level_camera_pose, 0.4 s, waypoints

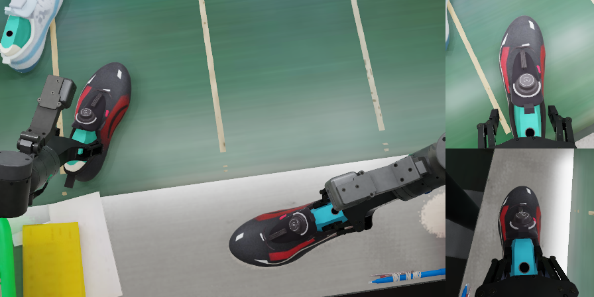R 165 898 129, -62 75 -23, -34 1 94, 32. L -262 964 276, 13 86 50, 97 1 -26, 71. Camera 1032, 0 97 26, 100 0 0
R541724282438575477466501594032 L435741319513586550597501474071

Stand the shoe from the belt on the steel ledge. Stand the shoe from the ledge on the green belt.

R541725282438575477466501594000 L436746320514586549597500474032
